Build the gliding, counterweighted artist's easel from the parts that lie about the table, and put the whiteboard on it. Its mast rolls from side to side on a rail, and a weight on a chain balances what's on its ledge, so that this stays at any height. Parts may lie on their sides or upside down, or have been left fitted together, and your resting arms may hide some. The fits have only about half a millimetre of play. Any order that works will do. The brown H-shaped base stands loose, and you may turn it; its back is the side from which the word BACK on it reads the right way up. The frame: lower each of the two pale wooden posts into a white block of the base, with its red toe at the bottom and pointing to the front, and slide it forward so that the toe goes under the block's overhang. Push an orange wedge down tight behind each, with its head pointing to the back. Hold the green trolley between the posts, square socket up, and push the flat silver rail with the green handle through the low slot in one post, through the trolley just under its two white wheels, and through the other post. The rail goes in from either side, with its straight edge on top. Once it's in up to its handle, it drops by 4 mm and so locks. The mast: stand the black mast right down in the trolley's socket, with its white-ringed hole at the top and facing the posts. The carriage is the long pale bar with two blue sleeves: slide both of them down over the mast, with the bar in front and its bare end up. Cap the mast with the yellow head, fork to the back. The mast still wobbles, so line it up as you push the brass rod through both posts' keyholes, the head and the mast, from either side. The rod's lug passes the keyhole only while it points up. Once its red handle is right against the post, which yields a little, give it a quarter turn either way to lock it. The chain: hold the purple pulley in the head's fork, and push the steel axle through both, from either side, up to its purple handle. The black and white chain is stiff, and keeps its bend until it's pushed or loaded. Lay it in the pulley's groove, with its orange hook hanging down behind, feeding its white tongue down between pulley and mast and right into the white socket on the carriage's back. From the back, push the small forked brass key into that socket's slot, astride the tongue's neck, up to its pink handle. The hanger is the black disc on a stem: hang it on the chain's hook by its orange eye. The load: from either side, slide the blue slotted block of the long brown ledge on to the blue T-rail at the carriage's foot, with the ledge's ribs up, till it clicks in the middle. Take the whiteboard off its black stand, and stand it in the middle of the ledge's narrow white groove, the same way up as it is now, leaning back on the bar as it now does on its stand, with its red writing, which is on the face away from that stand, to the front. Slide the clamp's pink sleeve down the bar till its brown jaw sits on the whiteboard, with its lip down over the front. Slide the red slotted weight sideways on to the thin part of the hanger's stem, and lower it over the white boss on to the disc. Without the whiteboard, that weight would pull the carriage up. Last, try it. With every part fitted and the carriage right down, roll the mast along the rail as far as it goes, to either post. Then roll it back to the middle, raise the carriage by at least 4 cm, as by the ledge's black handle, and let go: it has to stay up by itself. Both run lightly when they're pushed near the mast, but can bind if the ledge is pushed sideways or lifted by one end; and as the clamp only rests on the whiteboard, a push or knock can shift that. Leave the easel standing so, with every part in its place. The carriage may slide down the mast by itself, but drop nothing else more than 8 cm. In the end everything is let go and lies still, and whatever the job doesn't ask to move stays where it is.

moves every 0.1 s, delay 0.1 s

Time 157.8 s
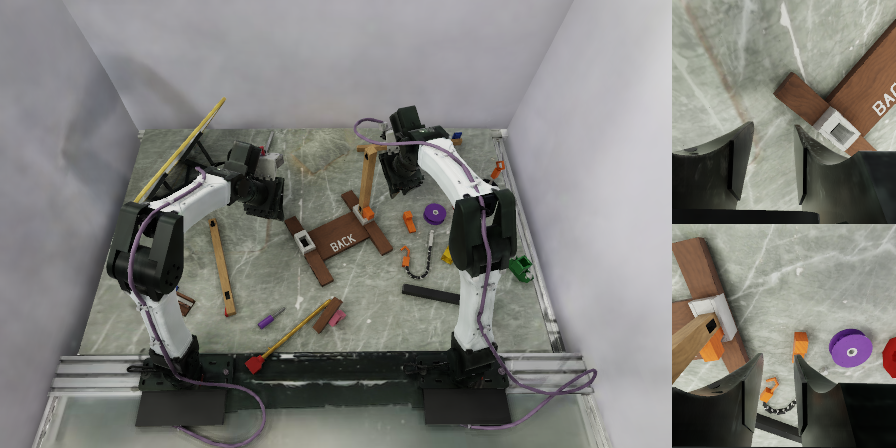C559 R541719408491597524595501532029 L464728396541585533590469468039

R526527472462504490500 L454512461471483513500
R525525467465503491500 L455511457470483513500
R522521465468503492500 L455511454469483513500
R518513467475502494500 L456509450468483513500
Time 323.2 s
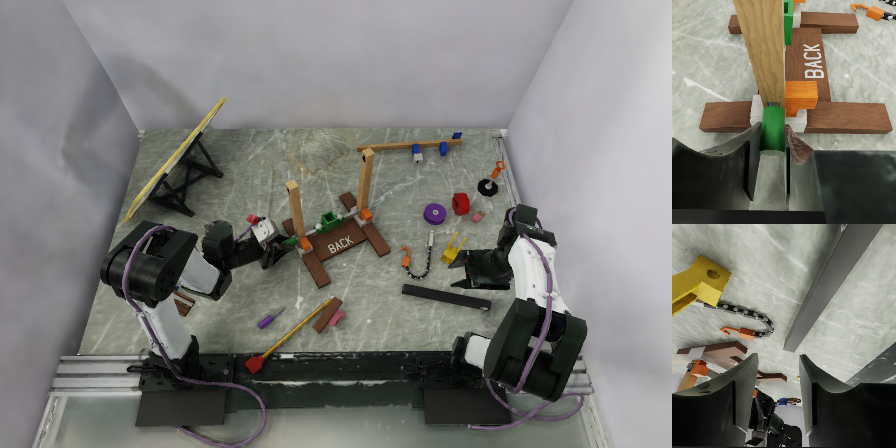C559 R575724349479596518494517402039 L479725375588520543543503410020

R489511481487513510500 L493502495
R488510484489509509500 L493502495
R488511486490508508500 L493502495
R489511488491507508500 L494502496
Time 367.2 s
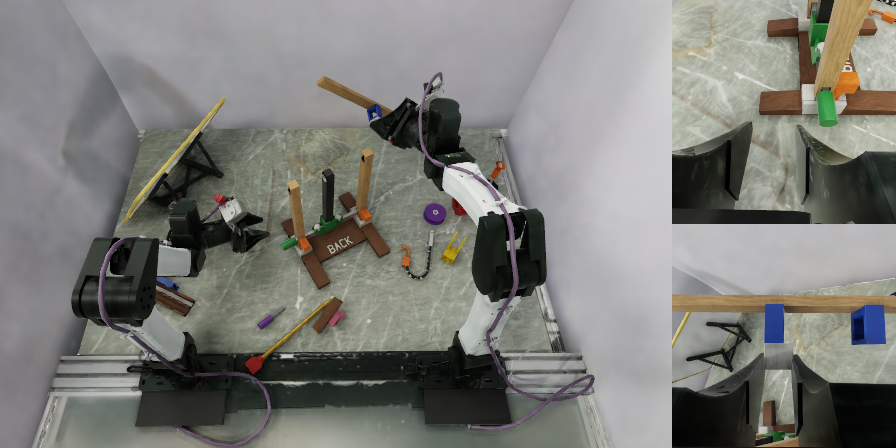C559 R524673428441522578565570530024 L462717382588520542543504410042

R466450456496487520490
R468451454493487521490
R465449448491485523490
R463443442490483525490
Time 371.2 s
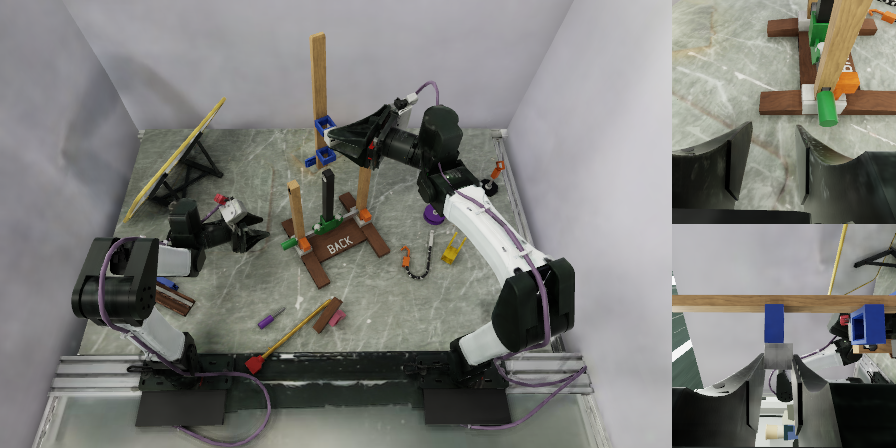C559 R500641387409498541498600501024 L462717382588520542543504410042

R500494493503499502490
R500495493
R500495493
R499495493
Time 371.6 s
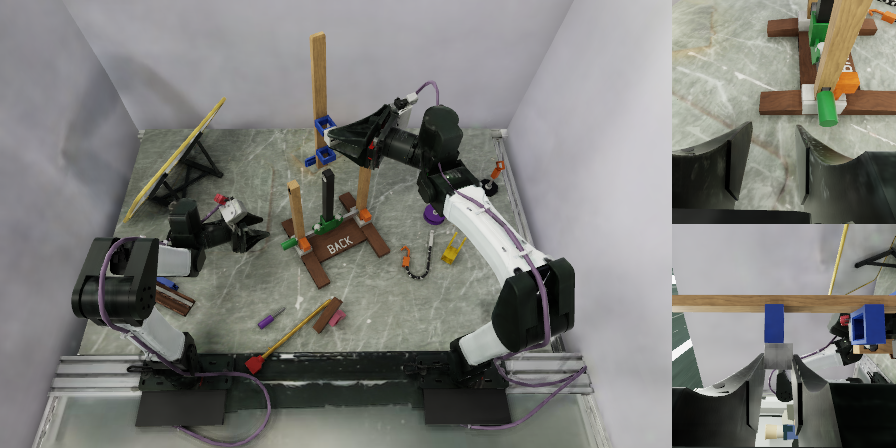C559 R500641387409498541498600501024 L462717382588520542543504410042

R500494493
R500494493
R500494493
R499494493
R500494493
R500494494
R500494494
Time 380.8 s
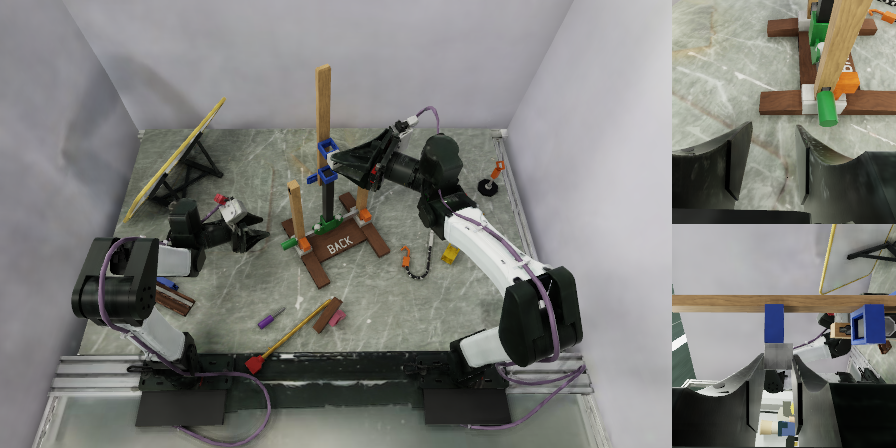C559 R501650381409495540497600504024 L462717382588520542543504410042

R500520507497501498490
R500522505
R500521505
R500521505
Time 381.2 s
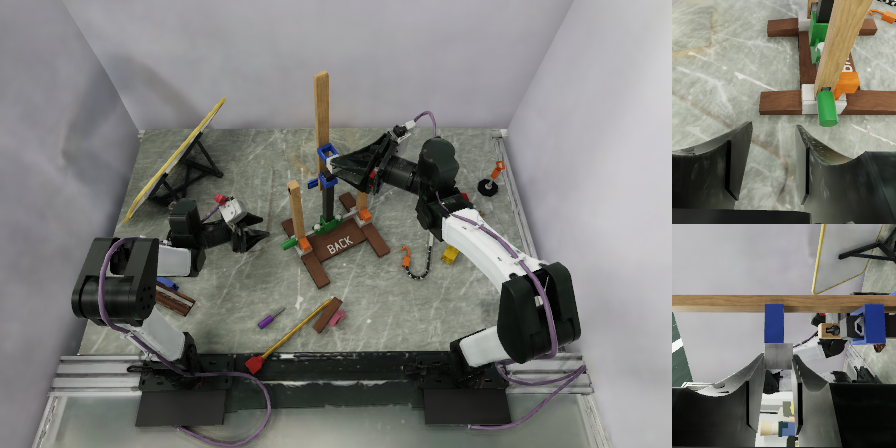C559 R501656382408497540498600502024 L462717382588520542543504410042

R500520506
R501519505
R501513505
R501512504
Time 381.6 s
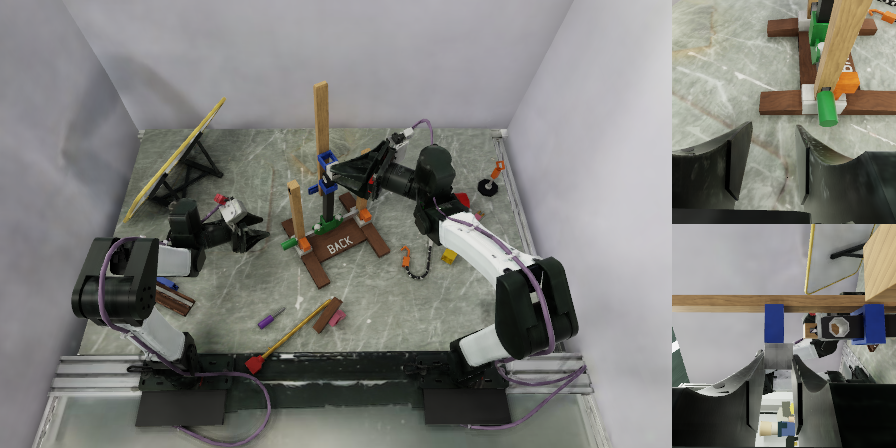C559 R501661382408498540498600502024 L462717382588520542543504410042

R500511504
R500513504
R500515505
R501515505
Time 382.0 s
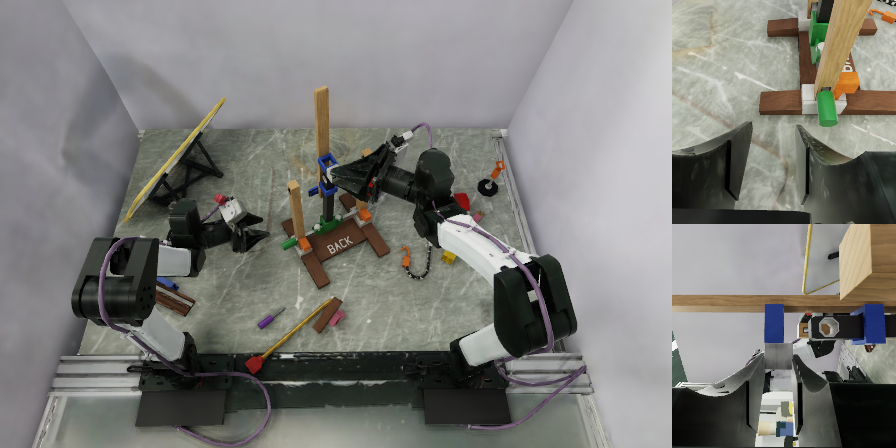C559 R501663382408497540498600502024 L462717382588520542543504410042

R501514504
R501511504
R501508504
R500506504
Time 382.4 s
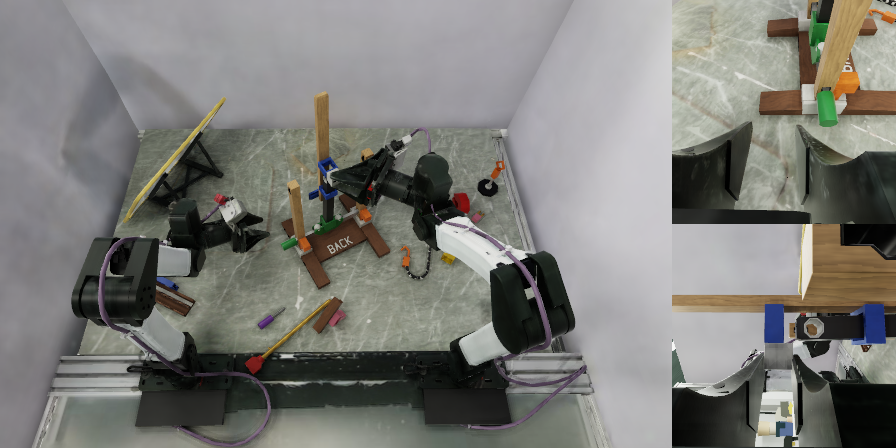C559 R501665382408497540498600502024 L462717382588520542543504410042

R500505504
R500506504
R501506504
R501506504
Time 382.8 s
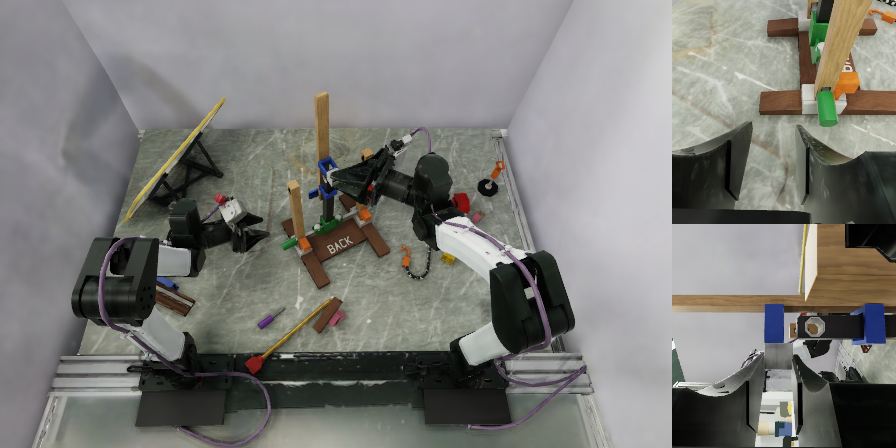C559 R501665382408497540498600503024 L462717382588520542543504410042

R501506504
R501506504
R500506504
R501506504
R501504503
R501502502
R501502502
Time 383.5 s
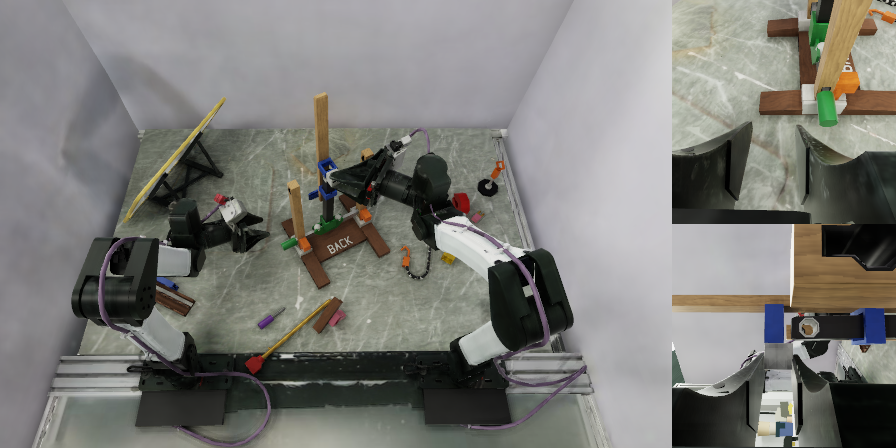C559 R500666383408498540498600502024 L462717382588520542543504410042

R501502502
R501502502
R501502502
R501502502
R501502502
R501501501
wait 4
R501500500
R501501499501500500490
R501502498
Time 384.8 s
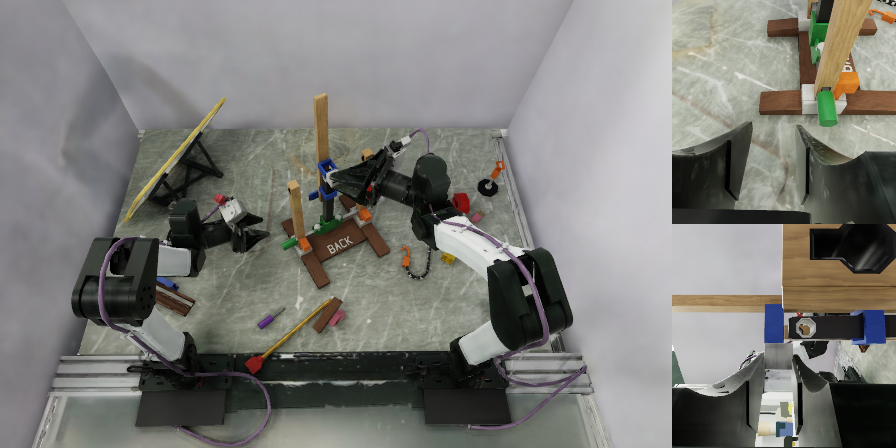C559 R500667383409498540498600501024 L462717382588520542543504410042

R500502498502500501490
R500502498
R500502498
R499503499
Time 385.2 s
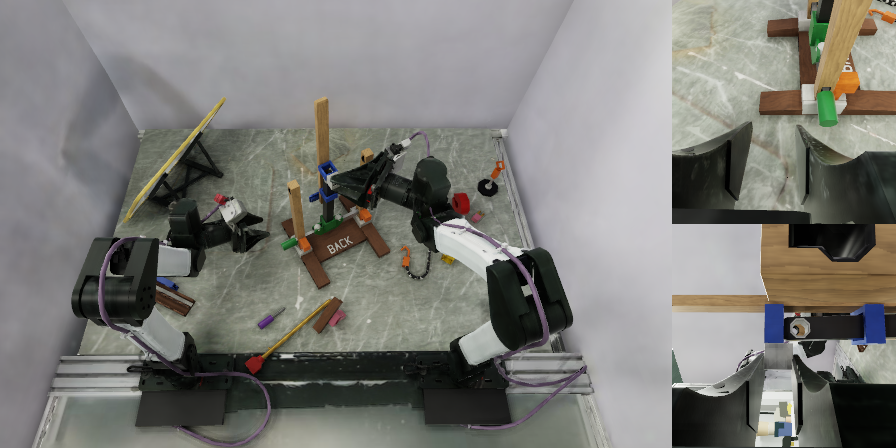C559 R501668382409497540498600503024 L462717382588520542543504410042

R499504500
R499506500
R499507500
R499508500
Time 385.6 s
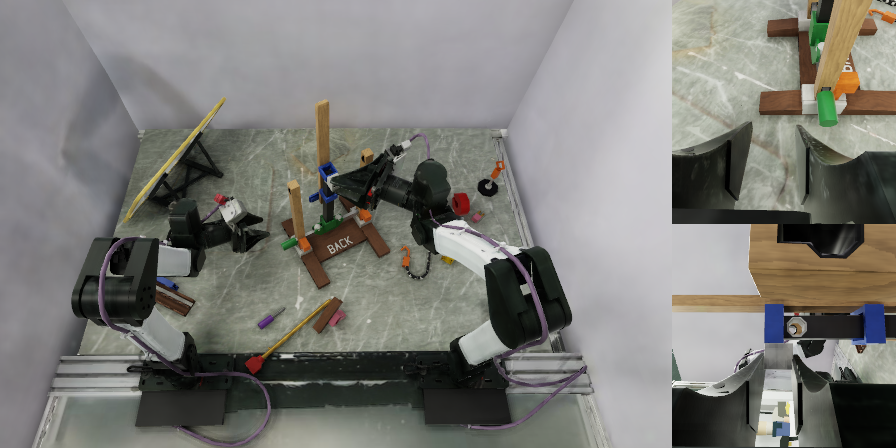C559 R501669382409496540497600505024 L462717382588520542543504410042

R499510501
R499512501
R499513501
R499515501
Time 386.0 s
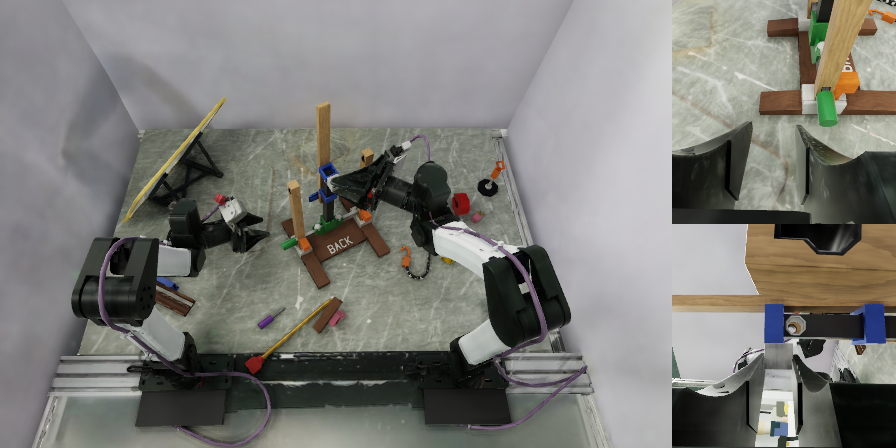C559 R501669381409494540496600506024 L462717382588520542543504410042

R498517502497500499490
R498517502497500498490
R498517503497500498490
R498517503496501497490
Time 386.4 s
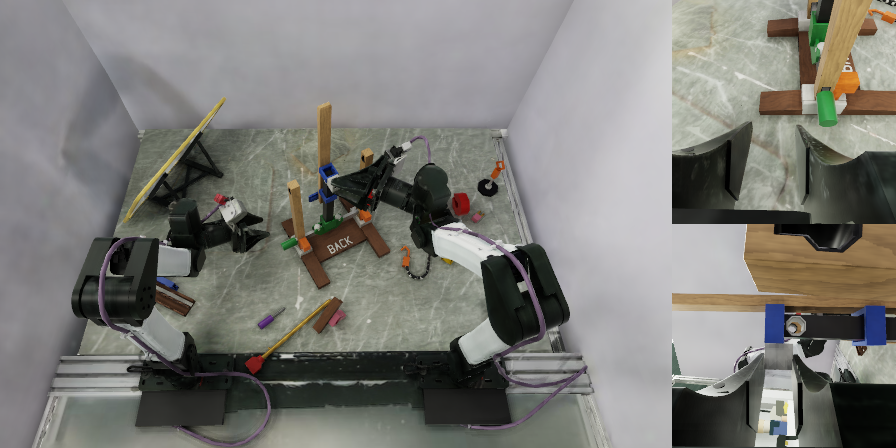C559 R501669381408492540495600508024 L462717382588520542543504410042

R498517503496501497490
R499517503495501497490
R499517503495501497490
R499517503495501497490
R499517503495501497490
R499517503495501497490
R499517503495501497490
R498512504495501497490
R498507505495501497490
R497502506495500498490
R497498508495500498490
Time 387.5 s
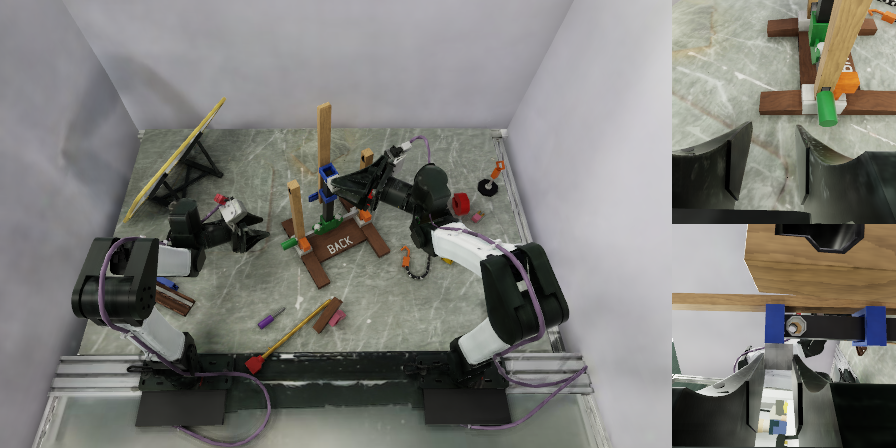C559 R501669381408493539495600508024 L462717382588520542543504410042

R497498507495500498490
R497492505
R498489503
R498489502
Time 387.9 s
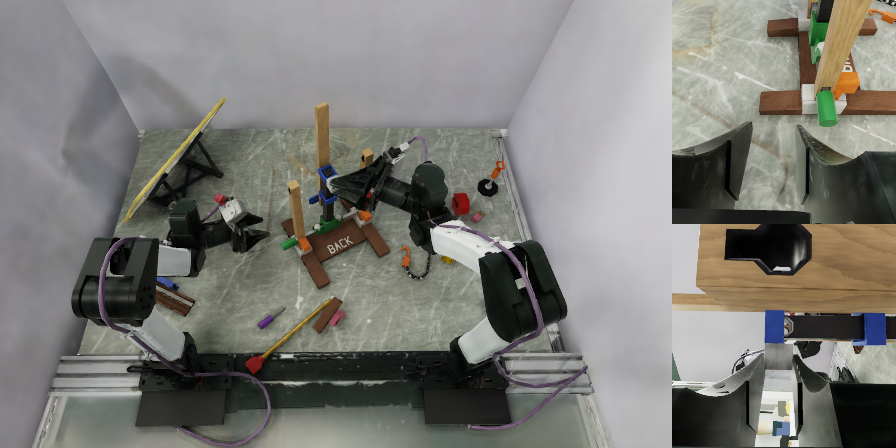C559 R500672383408496540497600504024 L462717382588520542543504410042

R498489502
R498489502
R498489502
R498489502
R499489502
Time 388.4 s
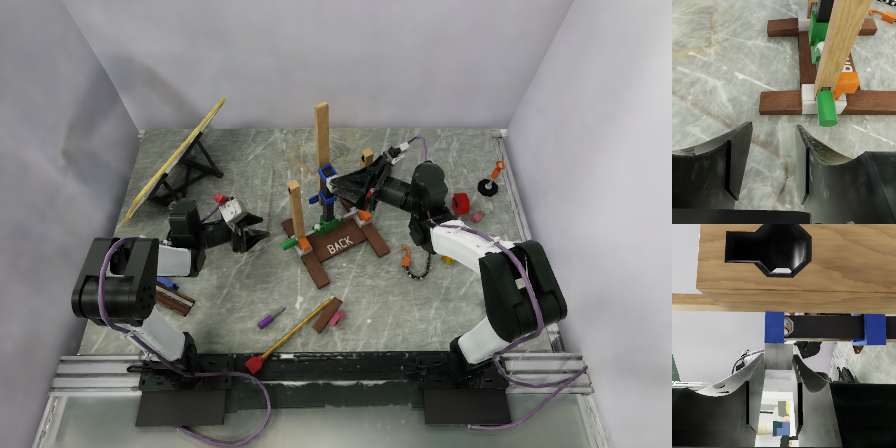C559 R500672383408497540498600503024 L462717382588520542543504410042

R499490501
R499490500
R499490499
R499490499
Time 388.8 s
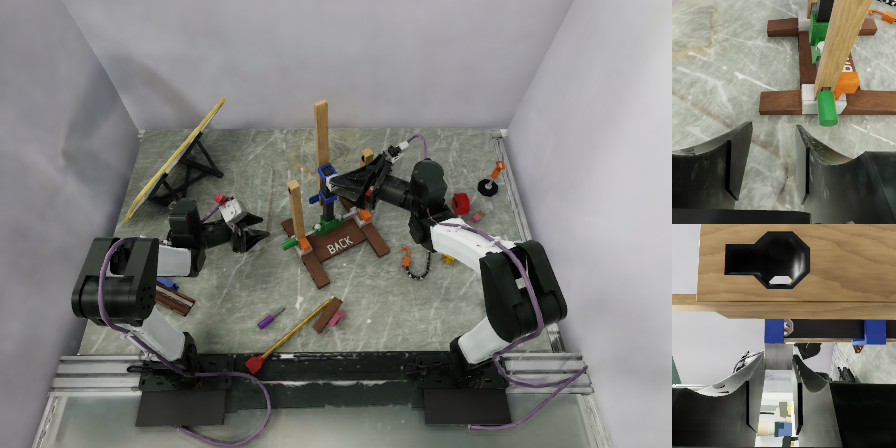C559 R500672384408498540498600501024 L462717382588520542543504410042

R499490499
R499490499
R499490499
R499490499
R499490499
R500491498
R500491498
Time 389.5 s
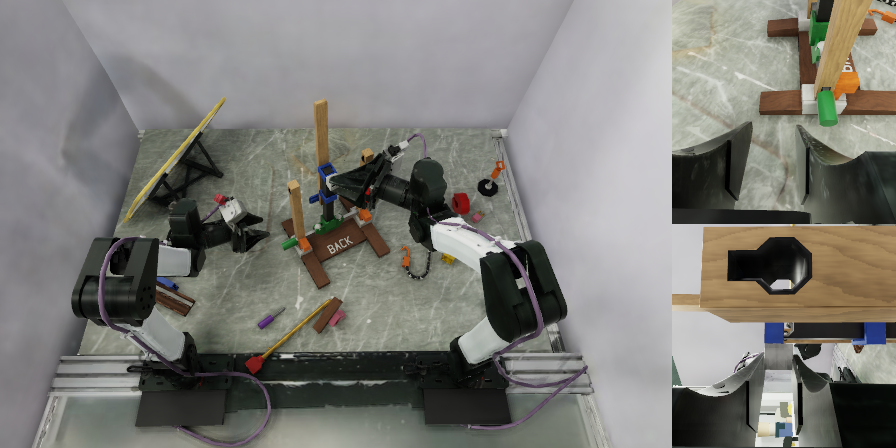C559 R500671384409498540499600501024 L462717382588520542543504410042

R500493498
R500493498
R500493498
R500493498
R500493498
R500493498
R500493498
R500496498
R501500498501500501490
R501504498
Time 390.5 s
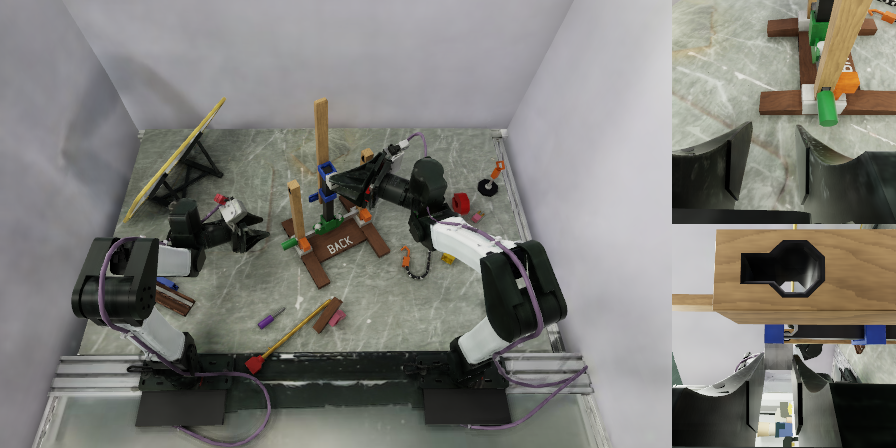C559 R500670384409497540498600502024 L462717382588520542543504410042

R500508498499500500490
R500511498
R501514498
R501516499
R501518499
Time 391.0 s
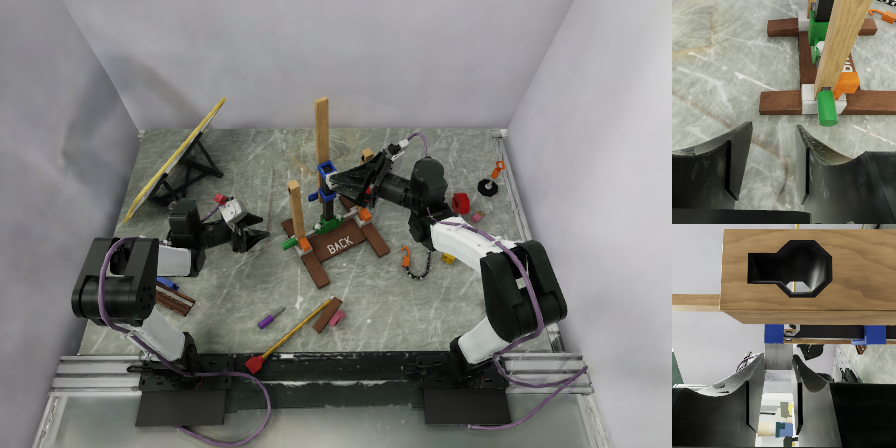C559 R500670384409497540497600502024 L462717382588520542543504410042

R501519498
R501520499
R500520499
R500520500497500498490
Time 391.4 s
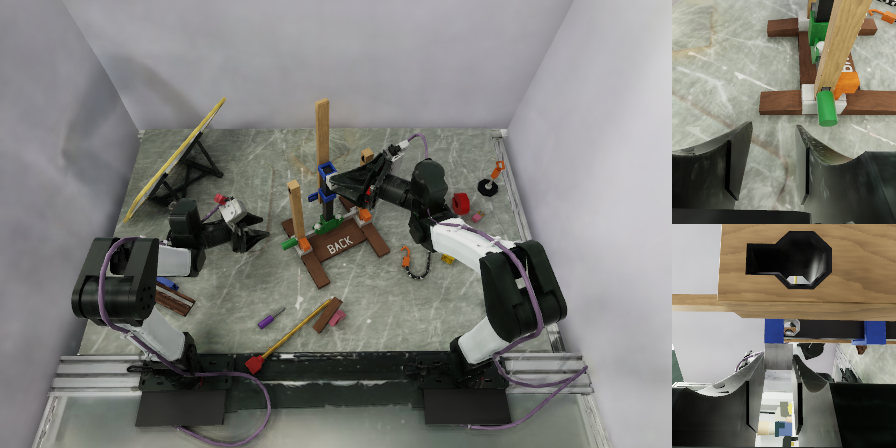C559 R500670383408496540497600503024 L462717382588520542543504410042

R500520500497500498490
R501520501497500498490
R500520501497500498490
R500520500497500498490
R500520500497500498490
R500520500497500498490
R500520500497500498490
R500520500497500498490
R500520501497501498490
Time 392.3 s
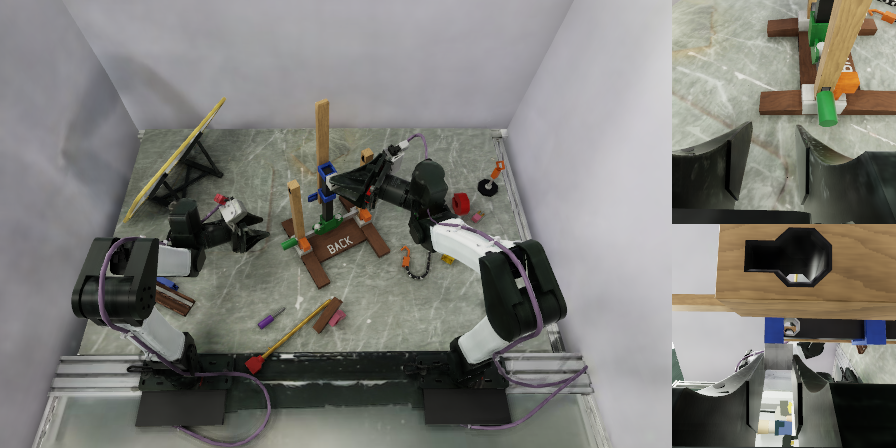C559 R500670383408495539496600504024 L462717382588520542543504410042

R500519502497501497490
R500519502496501497490
R501519503495501497490
R501519503495501496490
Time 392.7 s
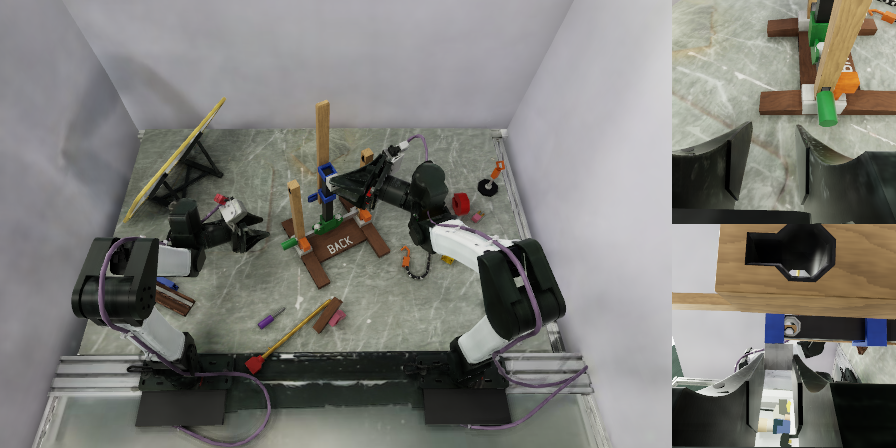C559 R500670383408493539495600505024 L462717382588520542543504410042

R500514503495501496490
R499510502495501496490
R499505501495501496490
R499500501495502496490
R500500502495502496514
R500495501497502498513
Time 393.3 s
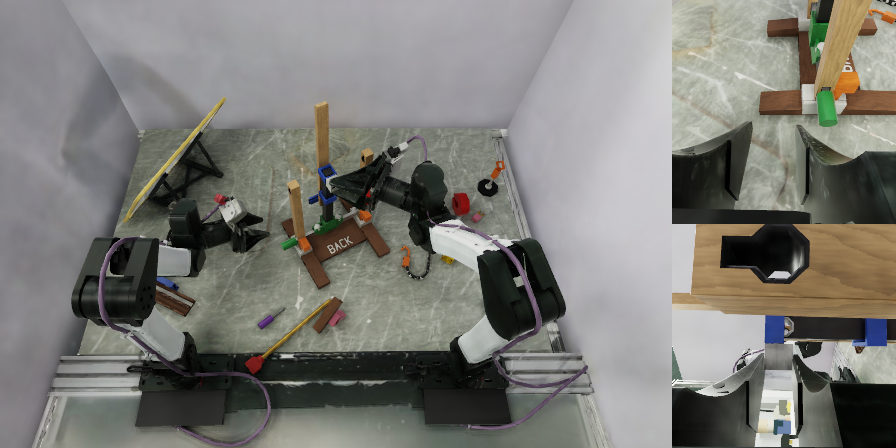C559 R500673383408497540497600502024 L462717382588520542543504410042

R500492500499501499512
R500489499
R500488499
R500488499
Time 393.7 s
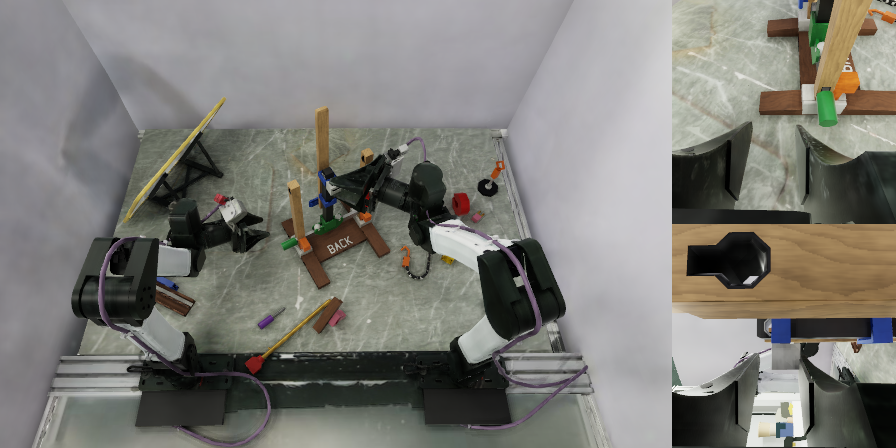C559 R500674384409498541498600500036 L462717382588520542543504410042

R500488499
R500488499
R500488499
R500491499
R500495499
R499500499
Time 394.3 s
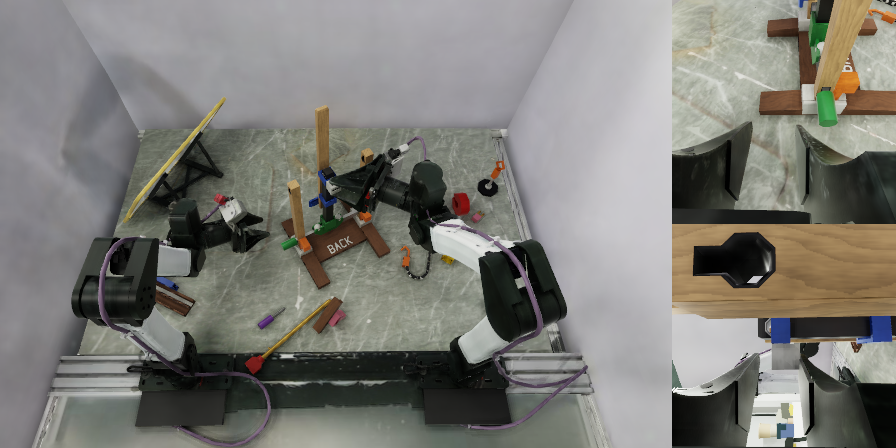C559 R500673384409499541499600500036 L462717382588520542543504410042

R499505499
R499509499
R500514499
R500521499
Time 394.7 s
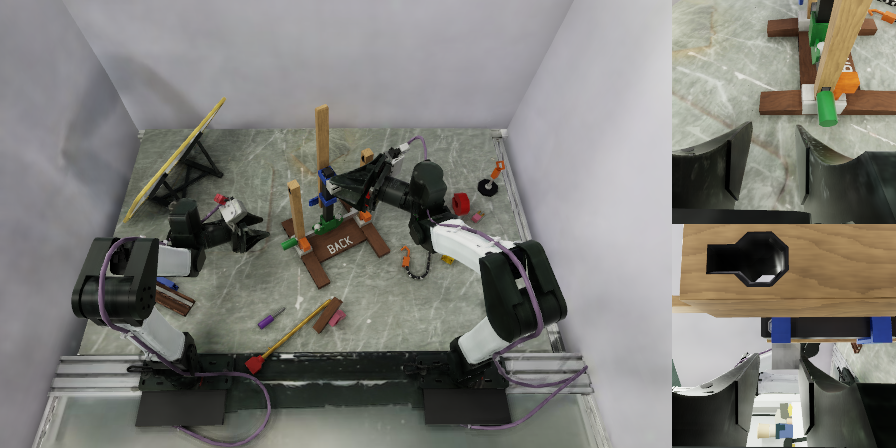C559 R500672384409498541498600502036 L462717382588520542543504410042

R500528500
R500532500
R501532500
R501531499
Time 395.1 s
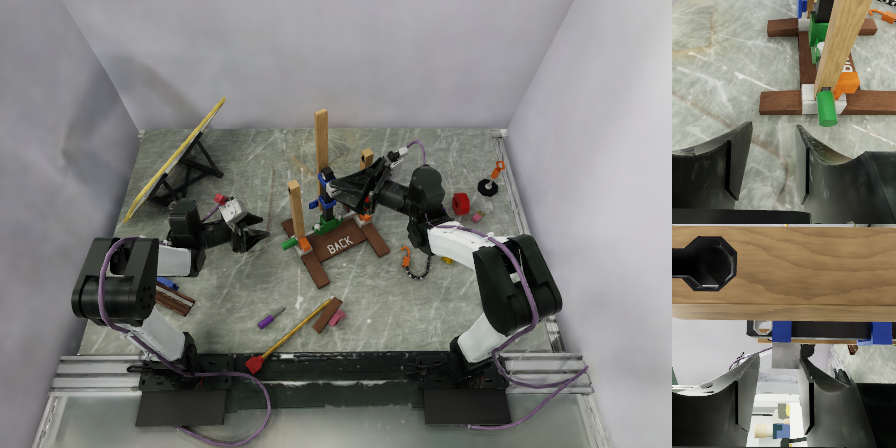C559 R500678384409498541498600502036 L462717382588520542543504410042

R501529498
R502529498
R502529498
R502523498
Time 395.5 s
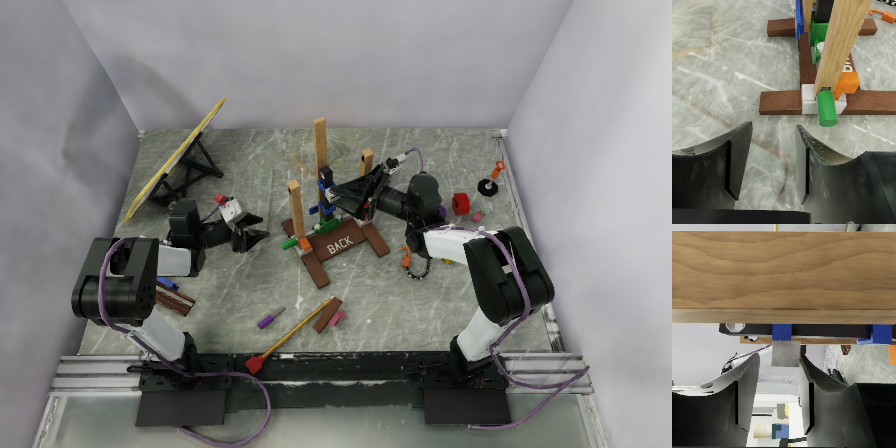C559 R500684384409498541498600502036 L462717382588520542543504410042

R501522497
R502521496
R502522496
R502521496
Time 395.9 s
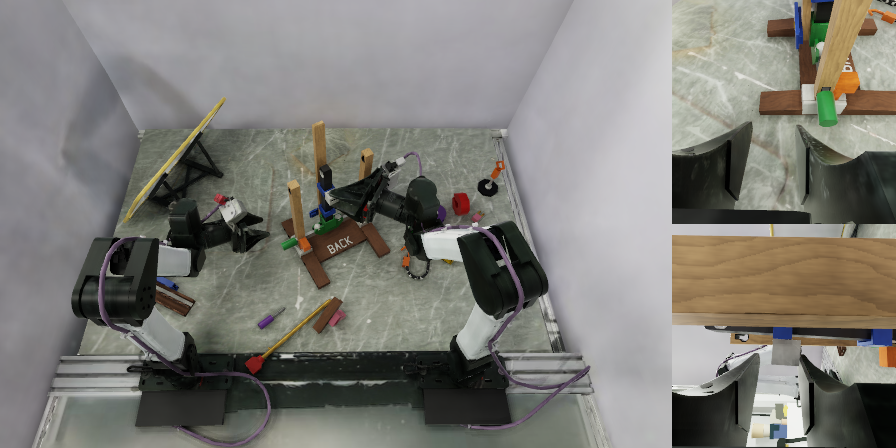C559 R500686384409497541498600503036 L462717382588520542543504410042

R501520496
R502520496
R502522496
R502522496
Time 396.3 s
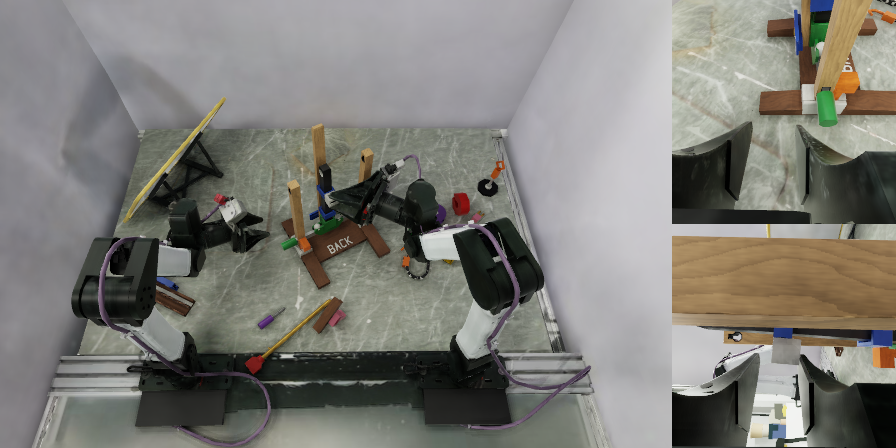C559 R500689385409497541498600503036 L462717382588520542543504410042

R502519496
R502515496
R502513496
R502513496
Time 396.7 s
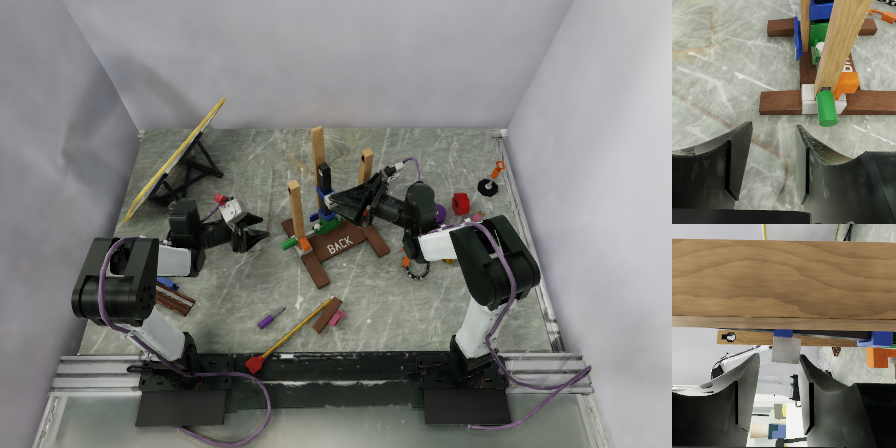C559 R500690385409497541498600503036 L462717382588520542543504410042

R502513496
R502513496
R502513495
R502513496
R501508497
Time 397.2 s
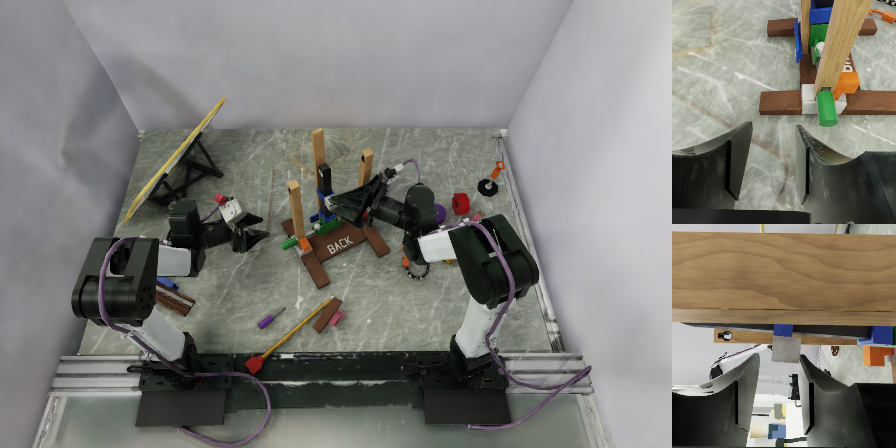C559 R501692384409497541498600502036 L462717382588520542543504410042

R501505498
R501506499
R501507499
R501507499
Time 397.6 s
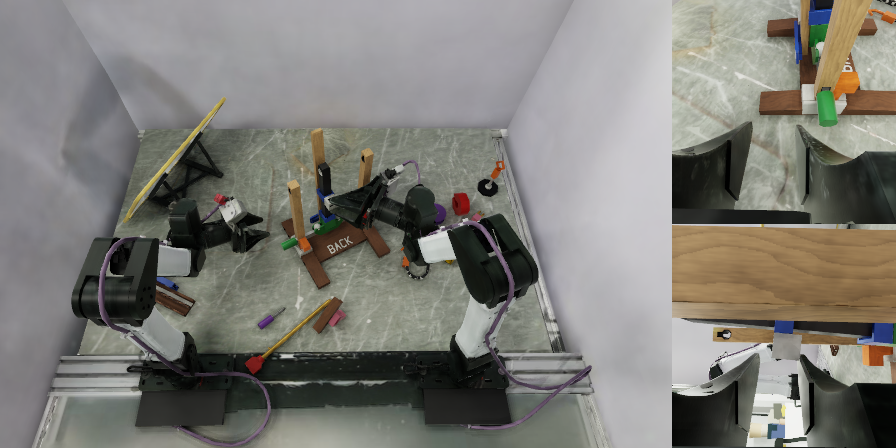C559 R501692384409496541498600504036 L462717382588520542543504410042

R501507499
R501507499
R501507498
R501507499
R501506498
R501505499
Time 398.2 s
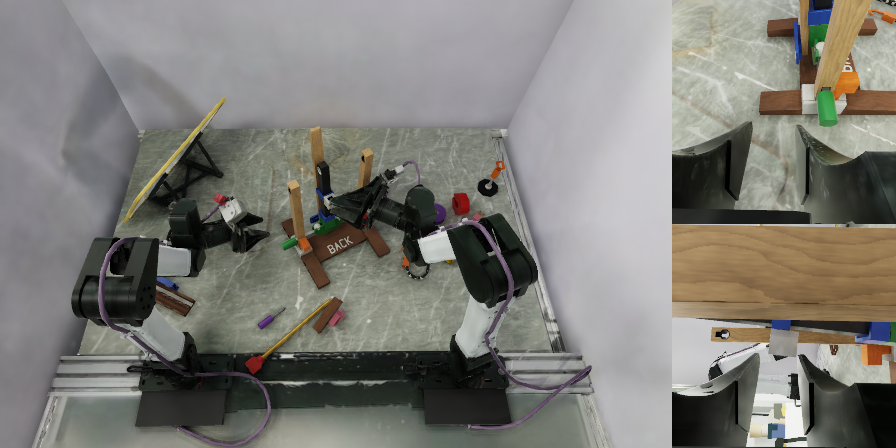C559 R501692384409497541498600503036 L462717382588520542543504410042

R501504499
R501504499
R501504499
R501504499
R501504499
R501504499
R501504500
R501502500
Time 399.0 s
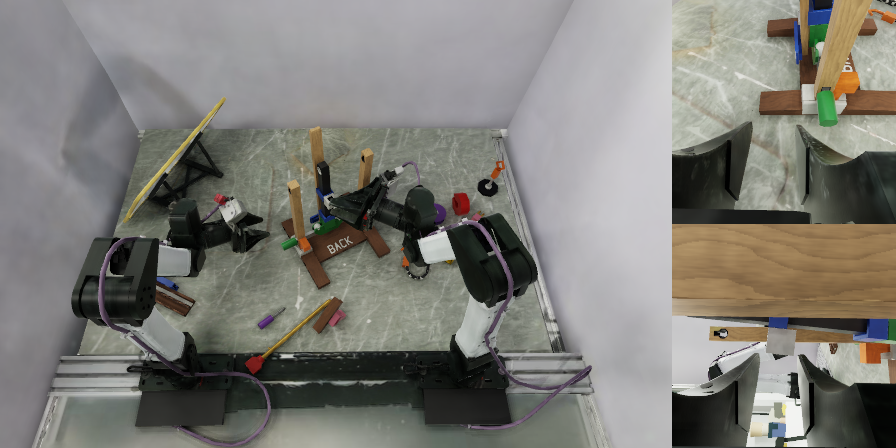C559 R501693384409497541498600502036 L462717382588520542543504410042

hold
hold
hold
R512500494 L510496493496500501490
R524501488 L519492485491500502490
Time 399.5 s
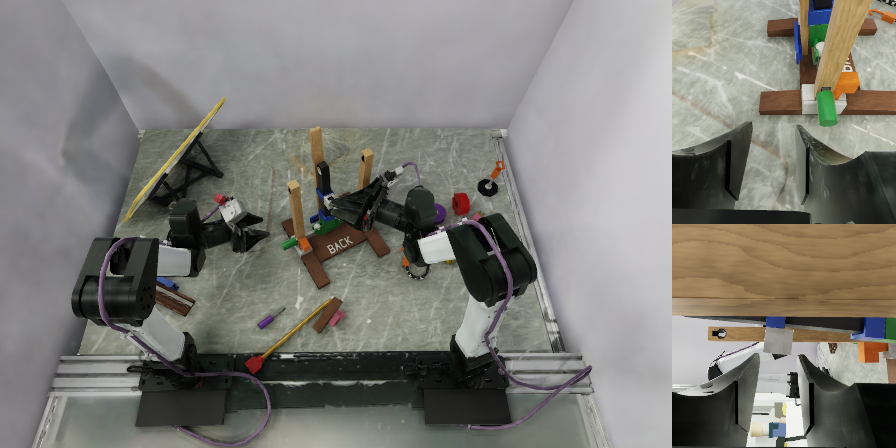C559 R501694383409498541498600502036 L462717382588520543543504410039

R535501487499502498500 L527488475486499503492
R539493488501503498500 L530486468483498504500
R536487489503503497500 L527491468480496505500
R529493498501504495500 L520499465477495507500
